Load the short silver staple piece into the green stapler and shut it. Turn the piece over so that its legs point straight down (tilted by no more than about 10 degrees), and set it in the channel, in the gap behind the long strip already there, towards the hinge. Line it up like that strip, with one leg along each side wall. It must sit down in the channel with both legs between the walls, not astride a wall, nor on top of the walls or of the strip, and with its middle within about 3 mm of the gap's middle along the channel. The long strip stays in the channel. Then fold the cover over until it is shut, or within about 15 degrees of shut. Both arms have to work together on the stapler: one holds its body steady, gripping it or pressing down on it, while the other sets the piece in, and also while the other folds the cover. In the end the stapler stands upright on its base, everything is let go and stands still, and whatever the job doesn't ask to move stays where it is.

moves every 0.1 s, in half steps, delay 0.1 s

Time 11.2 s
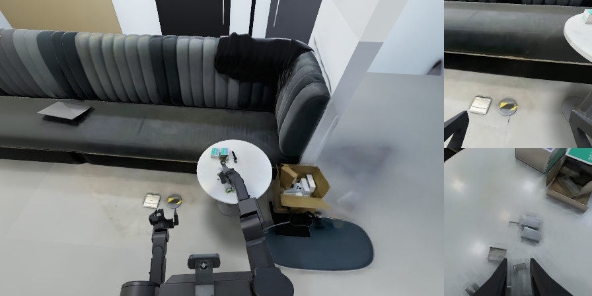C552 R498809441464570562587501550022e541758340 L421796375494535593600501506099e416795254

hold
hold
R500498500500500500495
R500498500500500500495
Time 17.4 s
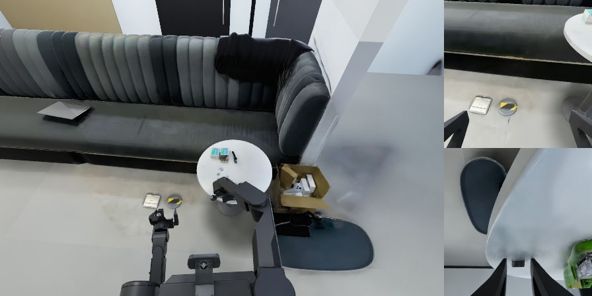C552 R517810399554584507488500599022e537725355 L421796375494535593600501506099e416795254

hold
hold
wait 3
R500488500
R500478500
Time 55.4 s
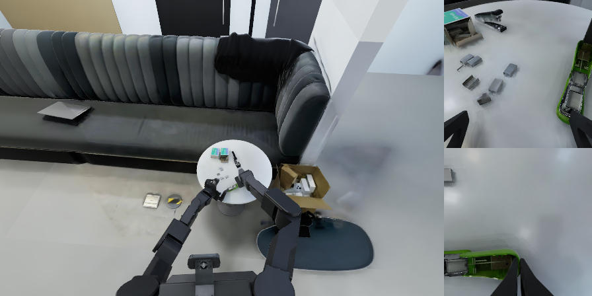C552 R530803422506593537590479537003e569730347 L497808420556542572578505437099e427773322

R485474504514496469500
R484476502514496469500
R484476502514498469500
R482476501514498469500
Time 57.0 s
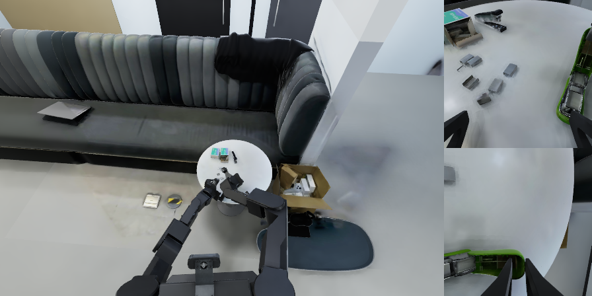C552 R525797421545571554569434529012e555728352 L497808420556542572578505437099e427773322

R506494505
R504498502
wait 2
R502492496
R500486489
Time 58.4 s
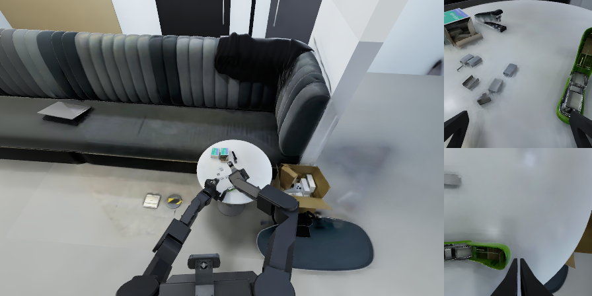C552 R528792422519588543585463538000e568724349 L497808420556542572578505437099e427773322

R536526507486506536500
R538532504484508535500
R536532503484506535500
R533532504485506533506
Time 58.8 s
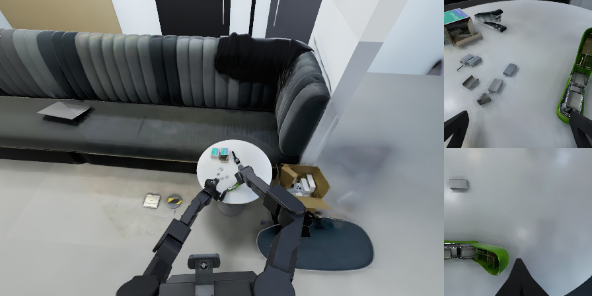C552 R530795423494594533590491542000e573726346 L497808420556542572578505437099e427773322

R529534504483508532500
R521536503483506534500
R517538501484506535500
R510540498483506534500
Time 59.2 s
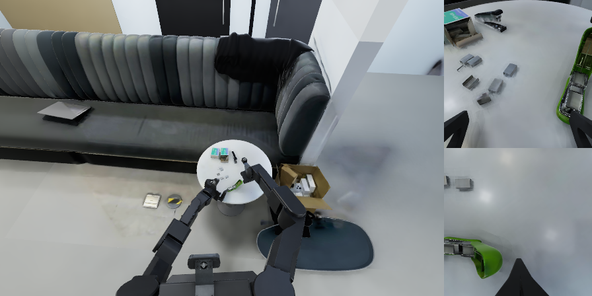C552 R533799424471593523589518541000e573728345 L497808420556542572578505437099e427773322

R502540495482506531500
R502536496483508532500
R497524492485508528500
R497516488486508522500
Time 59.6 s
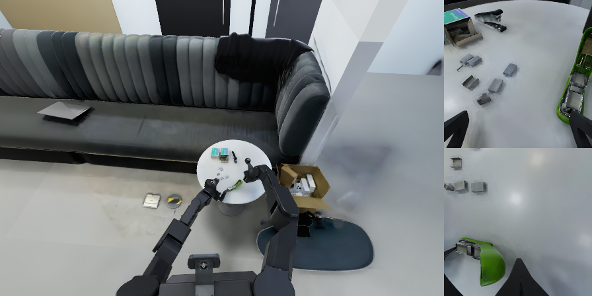C552 R531803424451586514583541538000e568732346 L497808420556542572578505437099e427773322

R491500485492504514500
R487492485496504505500
R471484481
R470478480501496503500
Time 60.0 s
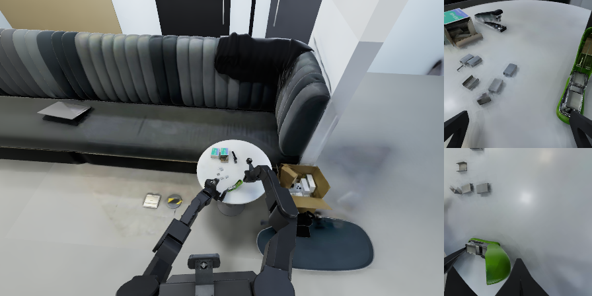C552 R529800423448585512583546533000e569732346 L497808420556542572578505437099e427773322

R464482477501494503500
R458486477504494502500
R454496475503494499500e516522483
R450502469502492496500e511526485
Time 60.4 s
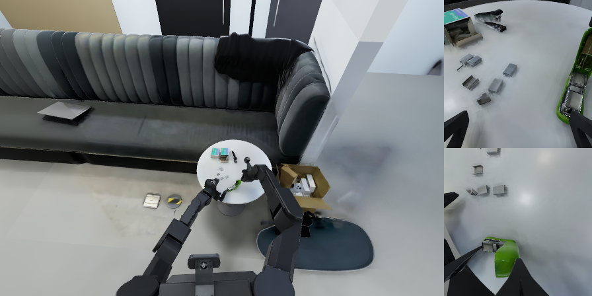C552 R525796421450586514584543534000e573732344 L497808420556542572578505437099e427773322

R450508469
R450512469501494498500
R458522470
R463524470499494502500
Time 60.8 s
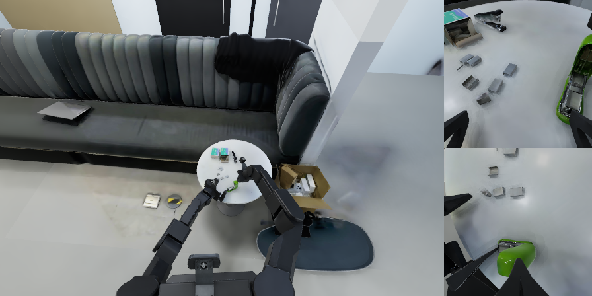C552 R518794419451586515584542534000e574734343 L497808420556542572578505437099e427773322

R468526473497494501500
R479526478
R479518484
R479516484
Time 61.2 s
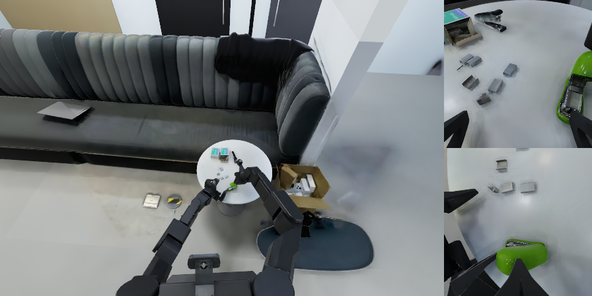C552 R516796417450585514583543535000e574736343 L497808420556542572578505437099e427773322

R481516485
R480520482
R478520481
R480520482
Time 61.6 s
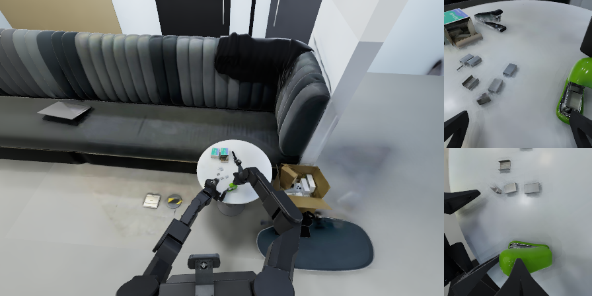C552 R514797417450585514584543534000e573736343 L497808420556542572578505437099e427773322

R483516484
R487514485
R490514487
R490514487
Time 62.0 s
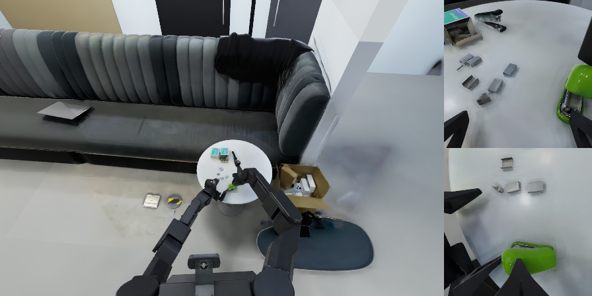C552 R513797416450585514583543535000e572737343 L497808420556542572578505437099e427773322

R490514487
R490510489
R494504493
hold
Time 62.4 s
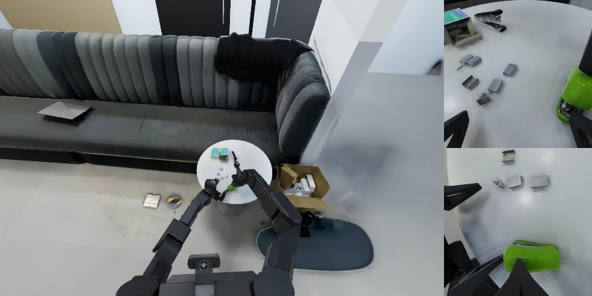C552 R512799415450586513583543536000e572738342 L497808420556542572578505437099e427773322

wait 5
R500500500
R500502500
R498504499
R496504498
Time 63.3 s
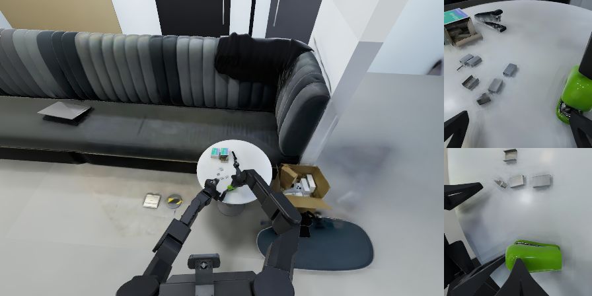C552 R511799415450586513583543536000e572738342 L497808420556542572578505437099e427773322

R496504498
hold
R500492500
R502484501
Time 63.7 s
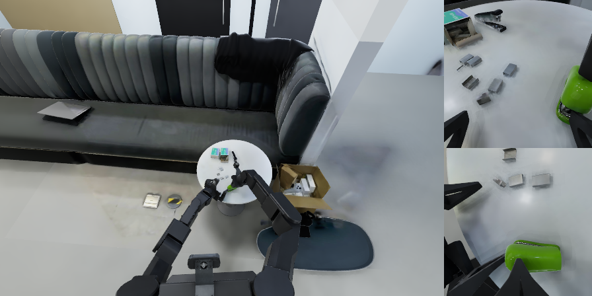C552 R511800414450586513583543536000e573738342 L497808420556542572578504437099e427773322

R510466502 L500494500
R517448506 L500490500
R530428511 L500486500
R532410517 L497482501
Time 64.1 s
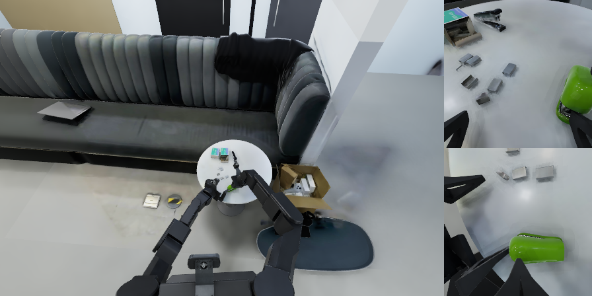C552 R514796412452587510583542535000e575736342 L497808419556543571577505437099e426774322

R522410519507500503500 L487480499e478496499
R517420516506500505500 L477476496e469498495
R510448511 L461460494508500501500
R508466512 L458438492510498498500
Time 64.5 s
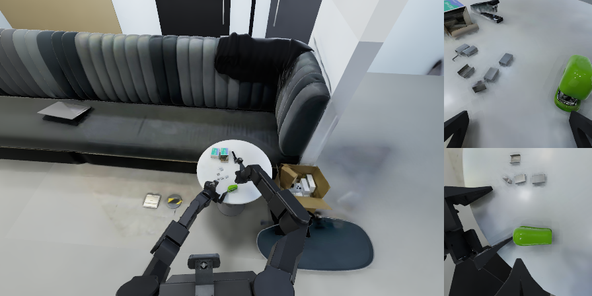C552 R517786413451586511583542537000e579732341 L494809416555546570577503437099e422775319

R504476511 L459428488509498495500
R504476511 L468420492511500496500
R504476511 L476416500513500495500
R504480511 L485426509511500494500
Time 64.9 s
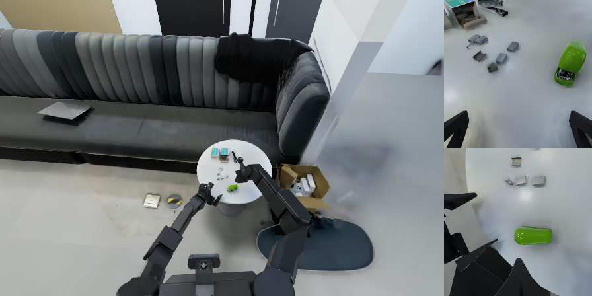C552 R517784414450586512583542537000e580732341 L487805410555547569577504436099e416777314

R502488505 L486438507511498494500
R501496503 L484444506511498496500
L480446504509498495500
L481444509509498495500
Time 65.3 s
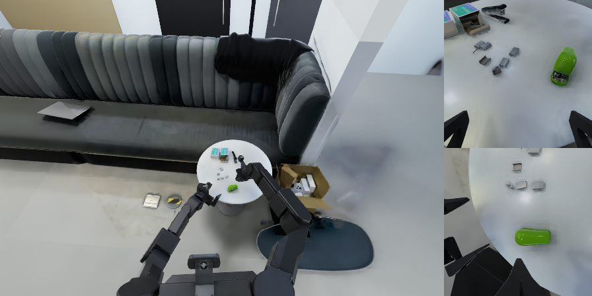C552 R517783414450586513583543537000e580731341 L485802408555546569577503436099e413778312

L484444511511498496500
L489446510511500496500
L487450510508500497500
L484450511508498497500
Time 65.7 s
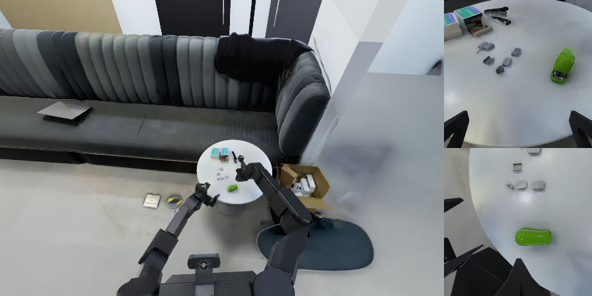C552 R517783414450586513583543537000e580731341 L484800407555546569577504436099e411778311

L486450511511498496500
L491454511509498495500
L492458512508498497500
L493456515509498495500
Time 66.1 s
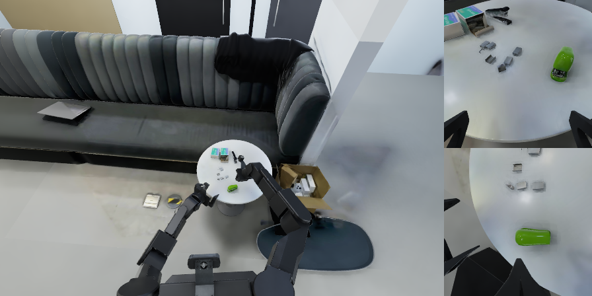C552 R517783414450586513583543537000e580731341 L483799407555546569577504436099e410779310

L495456515511498496500
L493458515508498497500
L493458515508500497500
L495464515508500497500
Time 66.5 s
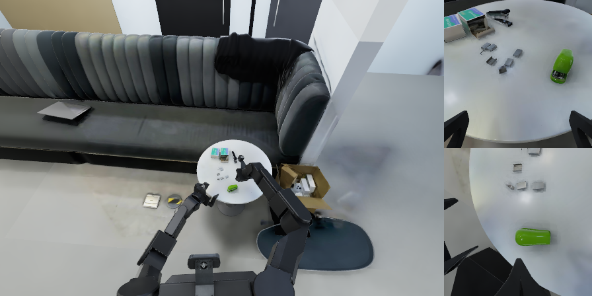C552 R517782414450586513583543537000e580731341 L482797407556545570577503437099e410779310

L495478511
L499484506
L499486506
L499490506
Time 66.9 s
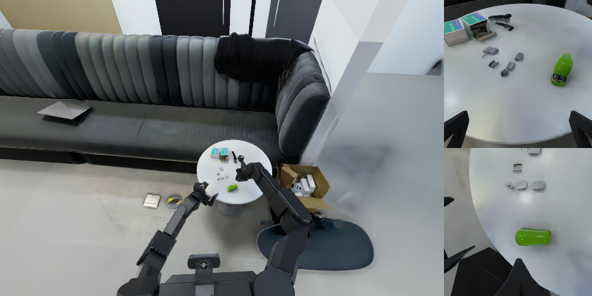C552 R517782414450586513583543537000e580731341 L482796407556544571577504437099e410778310

L499492506
L498496504
hold
hold
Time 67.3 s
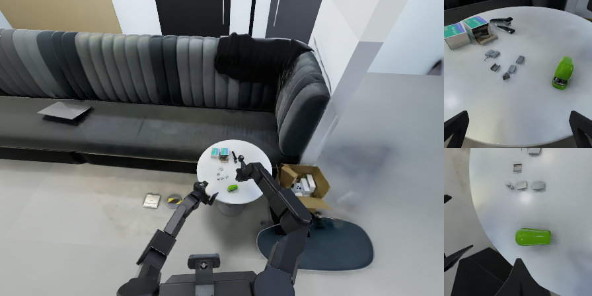C552 R517782414450586513583543537000e580731341 L482795408556543571577504437099e410778311

hold
R500500500500500500540
R500500500500500500540
R500500500501500498540
R500500500500500500540
R498500499500500500540
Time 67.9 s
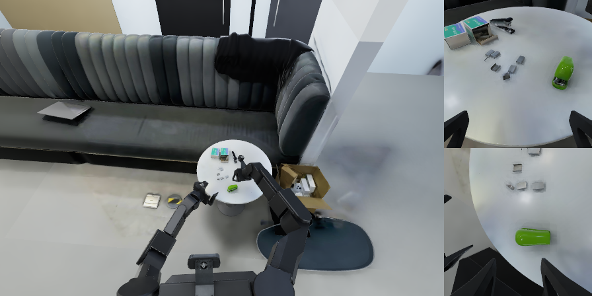C552 R517782414450586513583543537058e580731341 L482795408556543571577504437099e410778311

R500502500500500500540
R498500499500500500525
R500502500498500499511
R498500499
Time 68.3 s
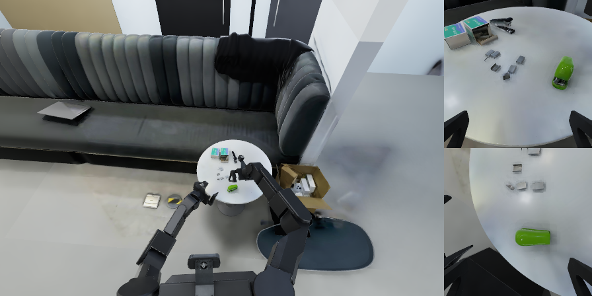C552 R517782414450586513583543537098e580731341 L482795408556543571577504437099e410778311

hold
hold
hold
hold
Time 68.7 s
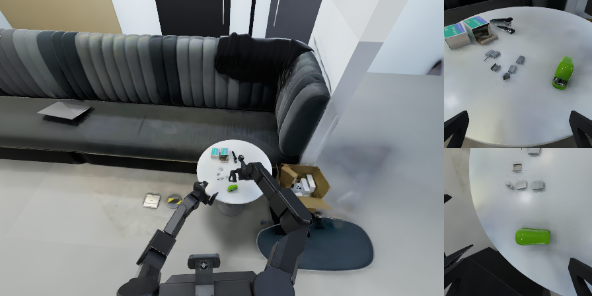C552 R518782414450586513583543537098e580731341 L482795408556543571577504437099e410778311

hold
hold
hold
hold
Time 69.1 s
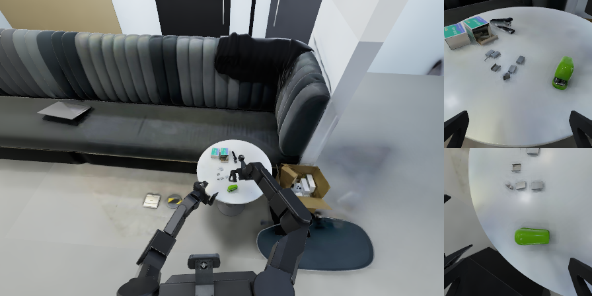C552 R518782415450586513583543536098e580730341 L482795408556543571577504437099e410778311

hold
hold
hold
hold
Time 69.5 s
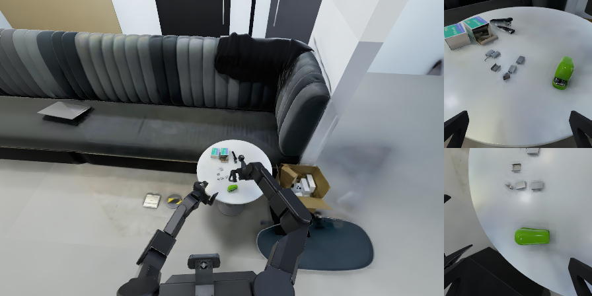C552 R518782415450586513583543536098e580730341 L482795408556543571577504437099e410778311

done
